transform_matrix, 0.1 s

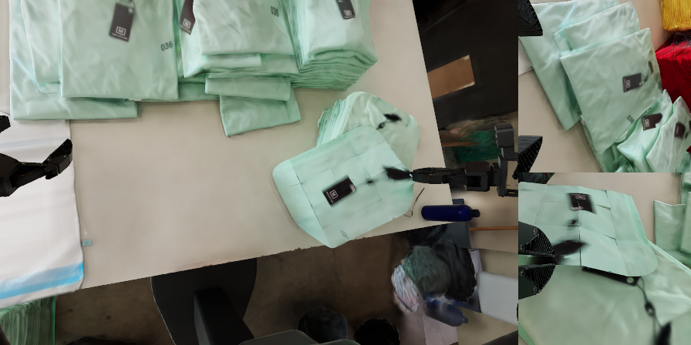R 372 -484 243, 13 51 -85, 43 -80 -42, 9. L 479 445 149, 76 -32 -56, -37 -93 2, 105. Camera 299 201 758, 14 -34 -93, -5 -94 34
right matrix: 0.896 0.425 0.126 0.372 0.309 -0.803 0.509 -0.484 0.318 -0.418 -0.851 0.243; gripper: 0.009
left matrix: 0.531 -0.372 0.761 0.479 -0.192 -0.928 -0.320 0.445 0.825 0.024 -0.564 0.149; gripper: 0.105

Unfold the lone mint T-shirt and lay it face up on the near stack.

right matrix: 0.882 0.445 0.156 0.380 0.346 -0.835 0.427 -0.518 0.320 -0.323 -0.891 0.235; gripper: 0.000
